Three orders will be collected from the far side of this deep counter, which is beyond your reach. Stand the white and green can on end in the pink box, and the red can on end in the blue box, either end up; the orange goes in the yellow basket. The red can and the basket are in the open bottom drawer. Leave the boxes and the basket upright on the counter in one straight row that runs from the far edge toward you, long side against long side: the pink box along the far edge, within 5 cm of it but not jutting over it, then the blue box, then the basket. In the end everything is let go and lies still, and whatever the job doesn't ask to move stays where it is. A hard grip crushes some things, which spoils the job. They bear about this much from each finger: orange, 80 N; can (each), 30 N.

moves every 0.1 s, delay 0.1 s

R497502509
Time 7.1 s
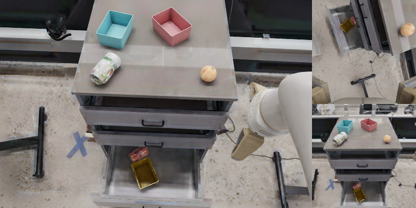C559 R553646322484594532467525409174e552614212

R494504518
R487509534501497497500
R483511544502496494500
R476514554504492489491
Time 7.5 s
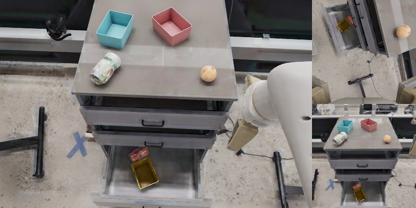C559 R551648331487594533469527409174e553614219

R474515560506488485491
R472515561505486481460
R472515560505486479464
R470516560504485478460
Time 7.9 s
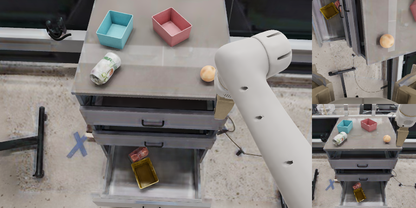C559 R545653354505592539490539409145e551616237

R471516560503486478460
R472517560501487478460
R472517560500487478460
R472517560499488477470e460509556
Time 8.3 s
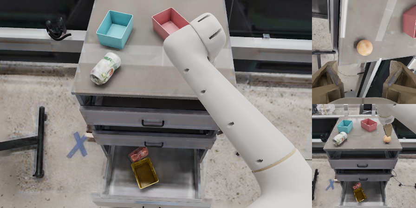C559 R537658379527585545521541411085e544619258

R472517560498488477484e454511555
R470516560497489476500
R471517560496490476500
R471519561496492479500
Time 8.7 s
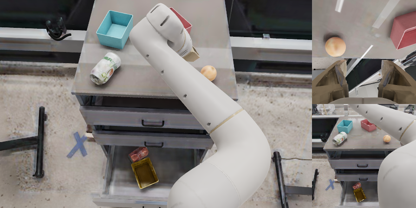C559 R530662400545575548544528415063e530623277

R472519561496493482500
R476518552497496488500e445536546
R480516543498498493500e452537539
R487508529500499496500
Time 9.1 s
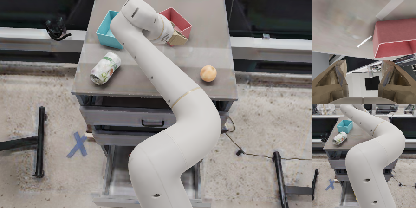C559 R521668425558566549557511418063e509638300

R490508519
R496504508
R498503503
hold
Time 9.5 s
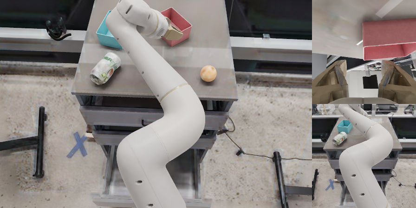C559 R519670431559564549558510419063e502645307

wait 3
R504505504
R509511508
R517517512
R521519514
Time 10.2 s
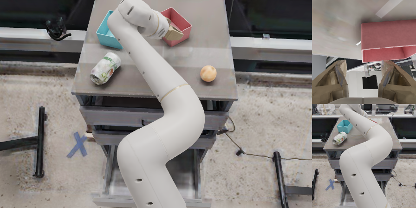C559 R520673433559564549558510419063e502648309

R519518513
R516516511e499514508
R513513509500500499474e498510506
R513509507500501498474
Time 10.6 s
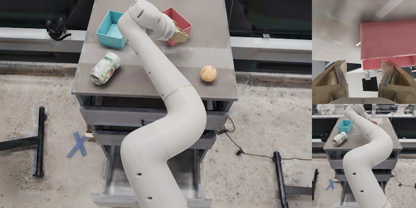C559 R526679438558564550558510419057e503653312

R510509506499500499485
R509507505
R507504502500501500463
R504502501500501500463
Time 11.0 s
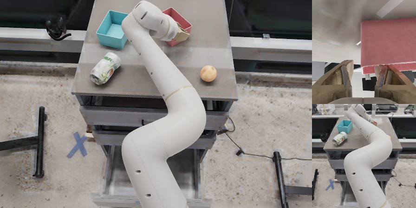C559 R528682440559564549558509419030e504657314

R503500500500500500478
R503501500e499496498
R503501499
hold
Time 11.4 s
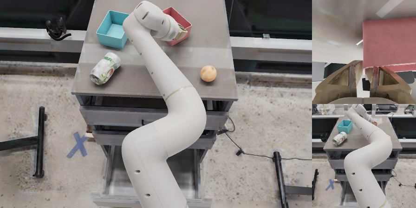C559 R529682441559564549558509419002e504657314

hold
R500497496
R500493492
R499489490
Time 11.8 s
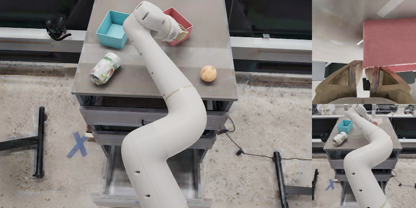C559 R530682439560564549558508419002e504655313

R498486490
R498489494
R499494499
R499498501
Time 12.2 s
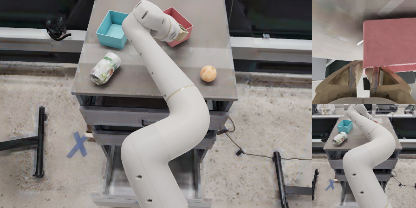C559 R529679436559564549558508419002e504650310

hold
hold
hold
hold
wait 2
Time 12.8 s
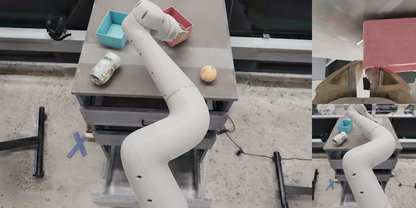C559 R529678436559564549558508419002e505649309

hold
R501499502500496500499
R502499504500492500499
R505497503500485501499
R507496503500479501499
R509495501500474501499
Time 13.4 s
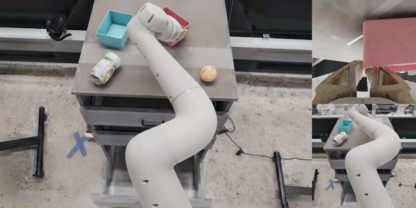C559 R528679439549564559572508431002e510644305

R508496502500469500499
R510498502500469501499
R511499502500470501499
R511501501501476501499
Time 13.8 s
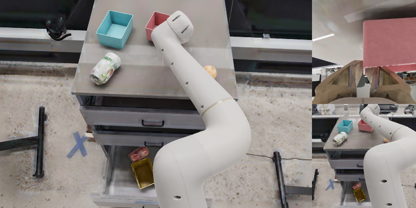C559 R527679441518564574595508470002e526638296

R511502502501482502499
R507506503500489501499
R507507504500494501499
R503508503
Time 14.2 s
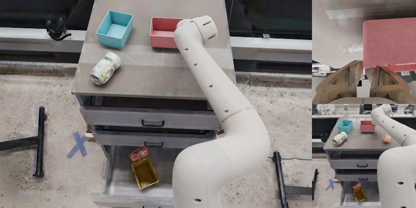C559 R529680442499564577599509494002e536642294

R504508503
R502505502
R502502500
R502500500
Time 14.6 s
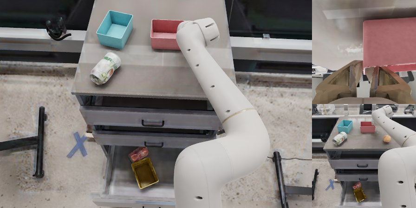C559 R530682443498564577599509496002e537643296

R502500500
R502500500
R502500499
R502500499
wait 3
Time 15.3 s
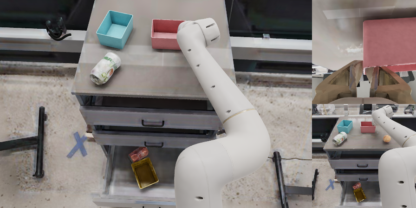C559 R530682443498564577599509495002e538644295

hold
R500500500500500500533
R500500500500500500533
R500500500500500500523
R500501500500500500505
R500493497
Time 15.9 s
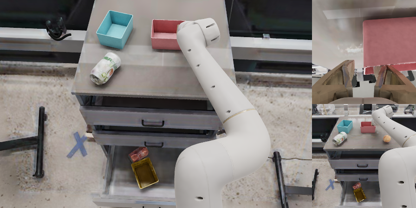C559 R530682443498564577599509495033e538643295

R500485493
R498476488
R496473485
R486474481500500500500
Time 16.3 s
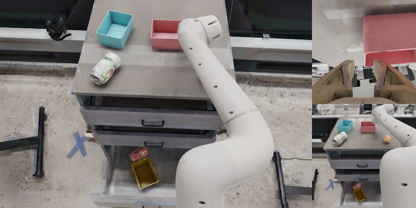C559 R531676440498564577599509495033e538640292

R477478478499501500500
R464482472498502501522
R455484468498504502522
R446489465496506503540
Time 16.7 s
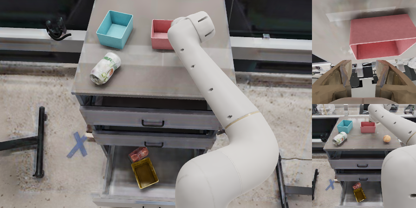C559 R522669430501566575599510490048e536632285

R442492464495507503531
R439495465495508503540
R438497465495508503527
R437500466495508503519
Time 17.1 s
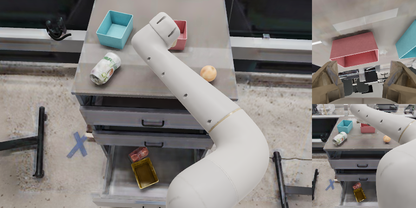C559 R501667417507571570596514475099e529624279

R438502466496508503507
R438504467496508503500
R438504466495508503500
R438504467496508502500
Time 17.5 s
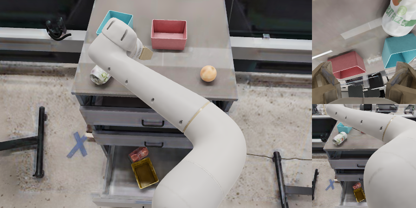C559 R479668404513576563590517460111e520621279

R439504467496508502500
R445505470497505501500
R451503474499502501500
R464502481
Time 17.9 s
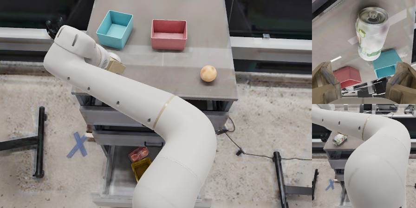C559 R458670392518579558585517450111e510621282

R474502486
R487501493
R494500497
hold
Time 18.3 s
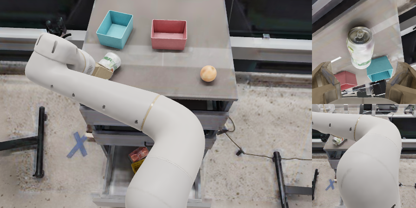C559 R449671388518579558585518450111e506621282

hold
hold
hold
hold
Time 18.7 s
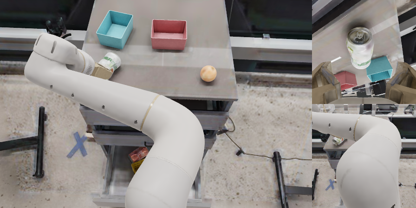C559 R449671388518579558585518450111e506621283

hold
R501508503
R501516505
R503526508
R504531509
R505529508
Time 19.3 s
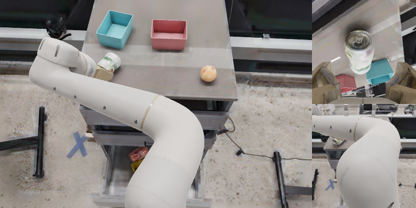C559 R449675389517579559585518450111e506622283

R504525507
R503520506499500500491
R502517505499500500491
R503514504499501500482
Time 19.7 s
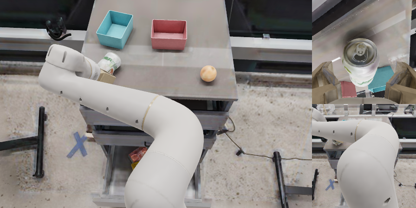C559 R450685392517579558585518450106e506623286

R502512503499501500482
R502508502500500500482
R501505501500500500482
R501503500500500500482
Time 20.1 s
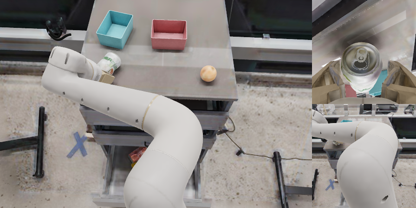C559 R451688393518580558585518450081e505624286

R501502500500500500482
R501502500499500500482
R501502500499500500482
R501502500500501500491
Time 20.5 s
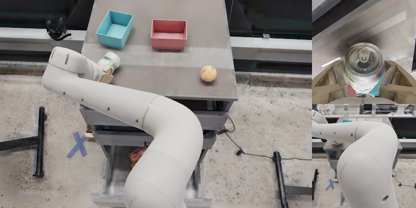C559 R451688393517580558585518450069e505624286

R501502500500501500491
R500495499500500500491
R500488498
R499477497
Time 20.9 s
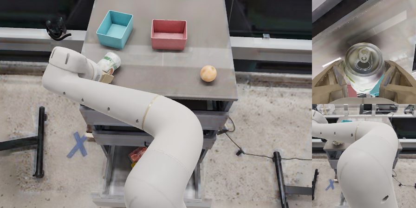C559 R451688393518580558585517450069e505624286

R497469496
R496472496
R496477497
R497486499
